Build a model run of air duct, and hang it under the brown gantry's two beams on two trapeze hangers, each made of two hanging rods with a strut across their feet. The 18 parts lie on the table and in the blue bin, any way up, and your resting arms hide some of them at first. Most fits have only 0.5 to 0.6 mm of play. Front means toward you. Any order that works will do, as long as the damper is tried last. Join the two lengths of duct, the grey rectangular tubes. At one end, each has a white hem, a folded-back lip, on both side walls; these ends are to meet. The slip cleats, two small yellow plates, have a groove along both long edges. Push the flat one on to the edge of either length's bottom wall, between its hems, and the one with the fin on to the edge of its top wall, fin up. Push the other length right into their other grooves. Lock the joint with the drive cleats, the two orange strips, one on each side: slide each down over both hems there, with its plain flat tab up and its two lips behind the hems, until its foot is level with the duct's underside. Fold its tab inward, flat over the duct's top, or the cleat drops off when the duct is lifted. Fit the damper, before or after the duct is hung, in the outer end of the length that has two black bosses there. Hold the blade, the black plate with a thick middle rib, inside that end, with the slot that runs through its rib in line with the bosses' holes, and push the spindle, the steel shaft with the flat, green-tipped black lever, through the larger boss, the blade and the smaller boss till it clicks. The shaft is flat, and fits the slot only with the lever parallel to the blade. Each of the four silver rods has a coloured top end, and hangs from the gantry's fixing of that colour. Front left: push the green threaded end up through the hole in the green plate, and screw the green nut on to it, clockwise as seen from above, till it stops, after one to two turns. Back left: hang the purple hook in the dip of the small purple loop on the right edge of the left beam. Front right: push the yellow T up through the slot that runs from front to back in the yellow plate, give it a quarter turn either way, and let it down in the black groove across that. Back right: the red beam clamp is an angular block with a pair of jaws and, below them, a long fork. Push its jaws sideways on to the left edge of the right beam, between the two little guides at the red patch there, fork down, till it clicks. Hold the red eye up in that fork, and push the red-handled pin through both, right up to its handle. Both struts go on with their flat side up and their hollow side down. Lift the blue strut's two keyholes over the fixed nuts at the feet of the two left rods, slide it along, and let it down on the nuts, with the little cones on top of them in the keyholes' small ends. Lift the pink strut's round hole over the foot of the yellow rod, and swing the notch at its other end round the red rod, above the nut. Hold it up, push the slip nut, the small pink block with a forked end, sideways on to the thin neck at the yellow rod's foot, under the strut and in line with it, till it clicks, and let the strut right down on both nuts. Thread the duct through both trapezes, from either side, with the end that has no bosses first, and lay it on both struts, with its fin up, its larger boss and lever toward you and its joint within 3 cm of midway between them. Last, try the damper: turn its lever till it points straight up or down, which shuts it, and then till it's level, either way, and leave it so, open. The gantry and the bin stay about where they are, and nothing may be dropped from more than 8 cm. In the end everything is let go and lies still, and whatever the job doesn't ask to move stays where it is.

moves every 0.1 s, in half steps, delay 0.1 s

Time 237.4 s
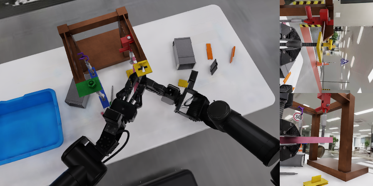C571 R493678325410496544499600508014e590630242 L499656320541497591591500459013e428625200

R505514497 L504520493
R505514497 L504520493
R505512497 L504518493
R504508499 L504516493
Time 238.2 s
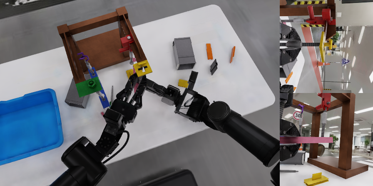C571 R493680324410497544500600508014e590630242 L499657320542498591591500458013e428625200

L504510495
L504510495
R500506500 L504510495
R500510500 L504510495
R499512497 L504508495
R497514497 L506506496
R499518497 L505504497
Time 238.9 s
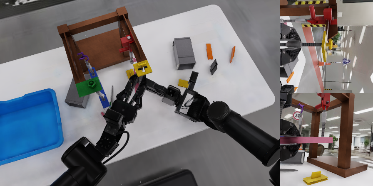C571 R493680325411496545500600508014e589630243 L499658320542499591591500458013e428625200

R499520496 L505502497
R504524499494500498490 L505502497
R510530503490500497490 L503502497
R509528499491500495490 L505500497
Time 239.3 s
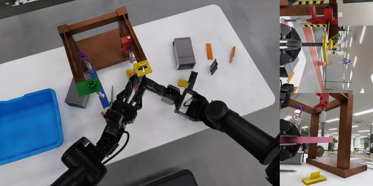C571 R493681326411494545498600508014e587630244 L499659319542500591591500458013e428625200

R511532497492500493490 L505500497
R513536500490500492490 L503502497
R516538501490500492490 L503502497
R516542501490500492490 L505500497
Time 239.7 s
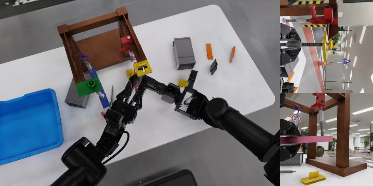C571 R493680328411495545497600505015e586629246 L499659319542500591591500458013e428625200

R519546500490500492490
R516544495490500491490
R515544492493500489490
R514544490493500489490
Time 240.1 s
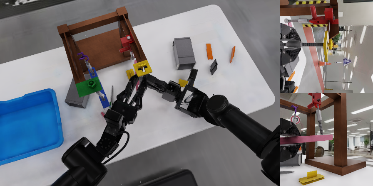C571 R494681329411495545495600502017e584628248 L499659319542500591591500458013e428625200

R514544488493500489490
R513544487493500489490
R513544487495500490490
R514544488495500490490
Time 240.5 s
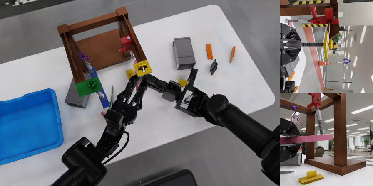C571 R494681330411495545495600502017e584628248 L499659319542500591591500458013e428625200

R514544488493500489490
R513542487493500489490
R513542487493500489490
R514542488495500490490
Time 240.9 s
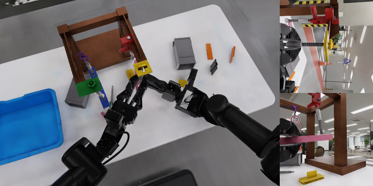C571 R494681330411495545495600502017e584628248 L499659319542500591591500458013e428625200

R514542488495500490490
R514542488495500490490
R514542488495500490490 L502496501
R514542488495500490490 L502496501
R512538489497500489490 L502496501
R511534491501500490490 L502496501
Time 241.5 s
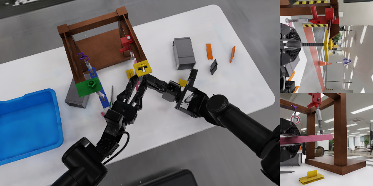C571 R494681330411495545495600502017e584628248 L499660319542500591591500458013e428625200

R509528490505500491490 L502496501
R506522494505500491490 L502496501
R504516495506500494490 L502496501
R502510494508498494490
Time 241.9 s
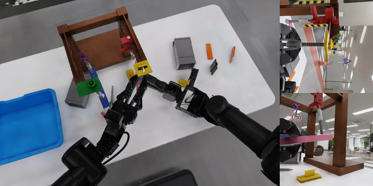C571 R495681330411494545498600508017e584628248 L499660319542500591591500458013e428625200

R499508496508498496486
R499504497508498496486
R501506498505504497487
R501504498503508499490
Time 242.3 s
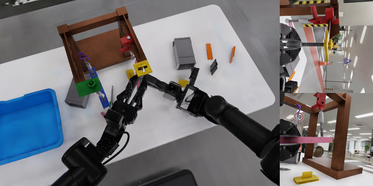C571 R495681330411493544499599515015e584628248 L499660319542500591591500458013e428625200

R502508494500508500490
R501506496499508502490
R499506496
R497504495
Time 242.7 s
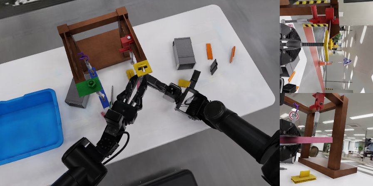C571 R496681330413492549500599516015e584630245 L499660319542500591591500458013e428625200

R499504497
R499504497
R499504497
R499504497
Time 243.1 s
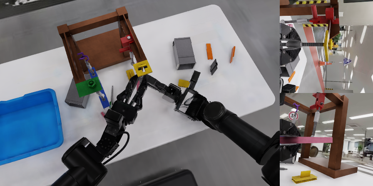C571 R496681330414492550500599515015e584630244 L499660319542500591591500458013e428625200

hold
hold
hold
hold
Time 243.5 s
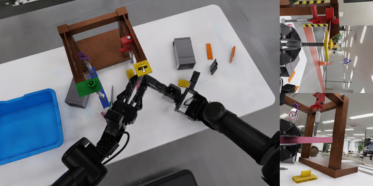C571 R495681330414492550500599515015e584630244 L499660319542500591591500458013e428625200

hold
hold
hold
hold
hold
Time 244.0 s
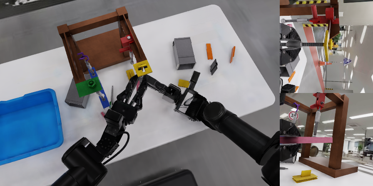C571 R495682330414492550500599515015e584630244 L499660319542500591591500458013e428625200

hold
hold
hold
hold
hold
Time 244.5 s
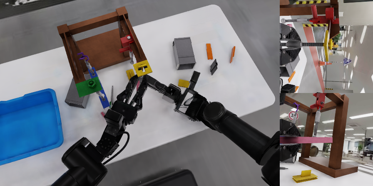C571 R495682330414492550500599515015e584630244 L500660319542500591591500458013e428625200

hold
hold
hold
hold
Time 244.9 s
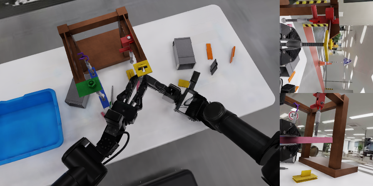C571 R495682330414492550500599515015e584630244 L500660319542500591591500458013e428625200

hold
hold
hold
hold
hold
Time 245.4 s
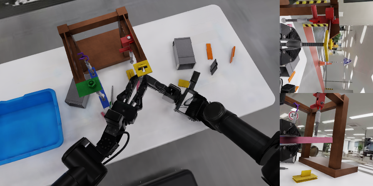C571 R495682330414492550500599515015e584630244 L500660319542500591591500458013e428625200

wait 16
R500504500494500500490
R500510500489500501490
R501510498488500504490
R504514501486500504490
R501510503489500503490
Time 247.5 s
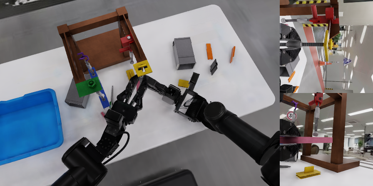C571 R495684329413495550498600507015e584630244 L500660319542500591591500458013e428625200

R503508503491500501490
R503508497489500501490 L502498501503498499490
R503506499491500501490
R506502496 L502498501505500497490
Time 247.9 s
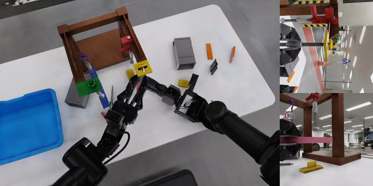C571 R496686329413498550498600500015e584630245 L500659319541499591591500459013e429626200

R510502495 L502498501509500497490
R508502494 L500502500507498498490
R505498497 L499502502504498499490
R502496501 L499502502506498500490
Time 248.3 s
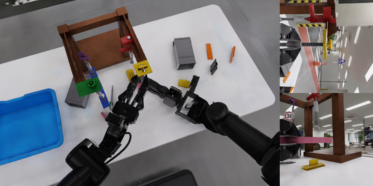C571 R497687327413498550497600499015e584630244 L501658319541494591591500459013e432627200

R503498503
R503498503
hold
hold
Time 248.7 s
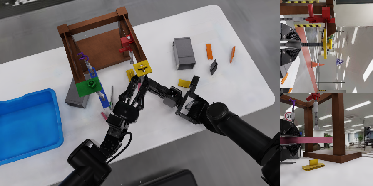C571 R497687327413498550497600499015e585630244 L501658320541491591591501459013e434628201

hold
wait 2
L498504499
L496506501498498499490
L496508501
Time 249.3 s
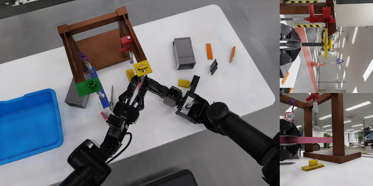C571 R497687328413498550497600499015e585630244 L501659319541492591591501459013e434628200

L496506501
L495506503
L495508503
L496508501
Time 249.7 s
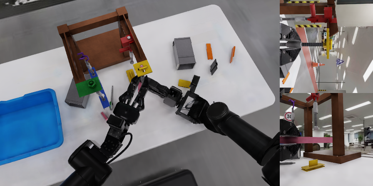C571 R497687328413498550497600499015e585630244 L501660319541491591591501459013e435629200

L496508501
L496506501
L496506501
L496506501
L496506501
L500500500
hold
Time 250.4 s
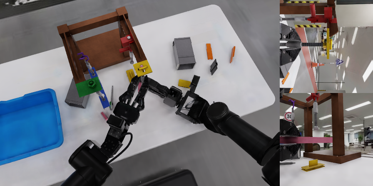C571 R497687328413498550497600499015e585630244 L501660319540491591591501460013e435629201

hold
hold
L500500500502502501516
L500500500502502501516
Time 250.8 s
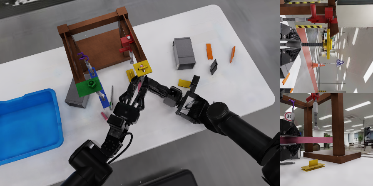C571 R497687328413498550497600499015e585630244 L501660319540492591591501460014e435629200

L499498502501500498513
L499492504501498498505
L497494501
L497498501
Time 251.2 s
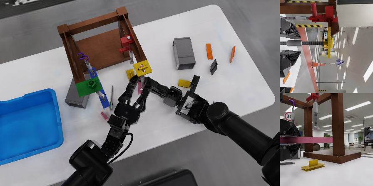C571 R497687328413498550497600499015e585630244 L501660319541492591591500459027e435629201

L496500501
hold
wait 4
L492502485
L488504473
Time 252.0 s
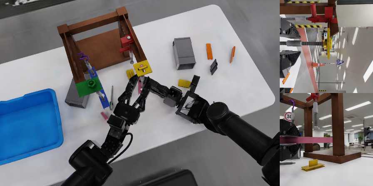C571 R497687328413498550497600499015e585630244 L501660319540492591592501460027e434629200

L491504476
L497500482485502506506
L497496484473502510506
L501478490473502512500
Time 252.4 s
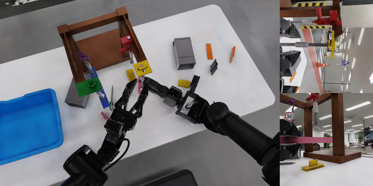C571 R497687328413498550497600499015e585630244 L498662315540501592592500460030e427626197

L509474492470504513500
L506474494468504515500
L504474495468504515500
L505472497470504513500
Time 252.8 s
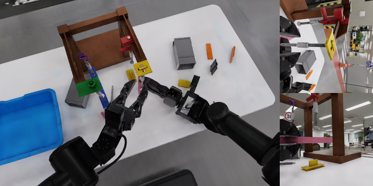C571 R497687328413498550497600499015e585630244 L497661312539528588591500459033e415617198

L503472499472502514500
L502478501479502512500
L501480504489502507500
L501490503495500503500e504500508
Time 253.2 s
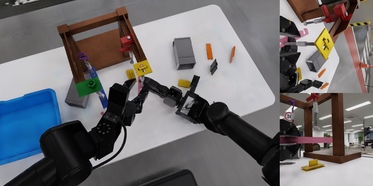C571 R497687328413498550497600499015e585630244 L497658311537548580591500458033e412610204

L501494503
hold
hold
hold
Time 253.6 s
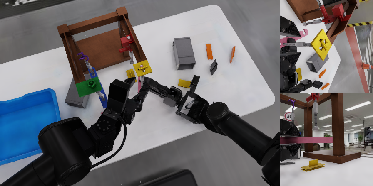C571 R497687328413498550497600499015e585630244 L497657312536549579591500459033e412609205

R500496500
R499492502501498498490
R501492503
R501490503501498496490
R500490500
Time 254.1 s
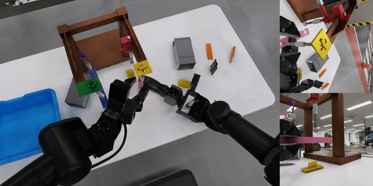C571 R497685328413499549499600499015e586630244 L497657312536549579591500459033e412610205

R502488501
R502496501
hold
hold
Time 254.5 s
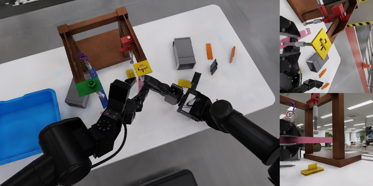C571 R497684328413500549499600499015e588630243 L497657312536549579591500459033e412610205

hold
R499498502501500498490
R499496502
R499490502
R500490500
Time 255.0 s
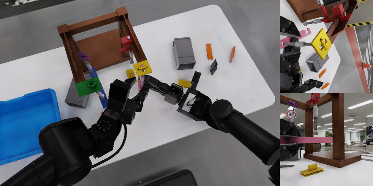C571 R497683328413500548500600500015e589630243 L497657312536549579591500459033e412610205

R502490501
R502490501
R500492500
R500492500
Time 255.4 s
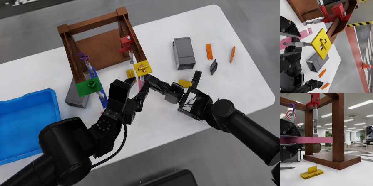C571 R497681328413500548500600500015e590630242 L497657312536549579591500459033e412610205

R500494500
hold
hold
hold
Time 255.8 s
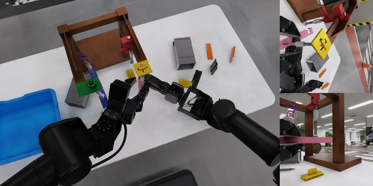C571 R497680328413500548500600500015e591630242 L497657312536549579591500459033e412610205

hold
L503504505500500500493
L505508510499500502493
L507512517499500502495
L506512521
L504510520
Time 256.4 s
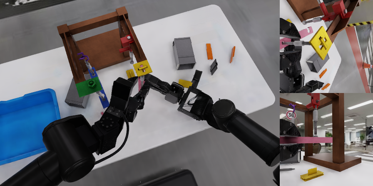C571 R497680328413500549500600500015e591630242 L499659314536550579591500458027e414611207

L503508518
L504506514
L504506514
L503502509
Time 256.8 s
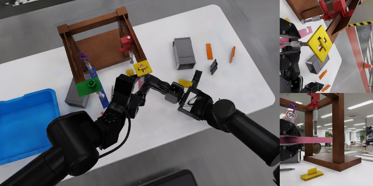C571 R497680328413500549500600500015e591630242 L500661317536550579591500458027e417611209

L501502509
L503504511
L501502509
L501498504
